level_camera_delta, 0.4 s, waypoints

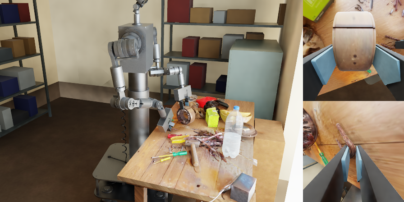R 127 858 1773, 28 83 48, -41 56 -72, 10. L 249 744 1913, 15 98 -14, -69 0 -72, 55. Base. Camera 879, 0 34 94, 100 0 0

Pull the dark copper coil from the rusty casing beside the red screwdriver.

R501500500500500500510 L500500500500500500459 B500500500
